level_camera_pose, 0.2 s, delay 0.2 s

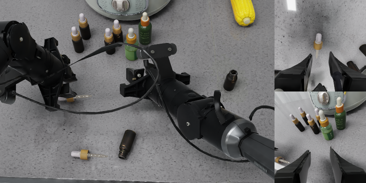R -10 634 426, -46 50 74, 89 28 36, 35. L -156 636 394, 28 94 18, -10 -15 98, 31. Camera 690, -2 86 51, 100 2 0
R497658356454550574589528536035 L461659348528594518490485598031

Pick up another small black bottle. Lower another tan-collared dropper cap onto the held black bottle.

R499659346457573553590540517035 L459661348526595516489487599030
